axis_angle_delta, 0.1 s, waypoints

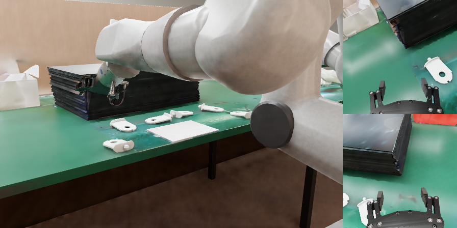R 462 -323 191, 80 22 -56, 26 -96 -1, 71. L 391 288 131, 88 -13 -45, -28 -92 -28, 71. Camera -354 625 276, 76 -60 -25, -62 -78 0

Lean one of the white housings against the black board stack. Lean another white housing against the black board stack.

left position: -7.4 -1.7 -3.0; rotation: -0.70 0.26 0.67 10.5
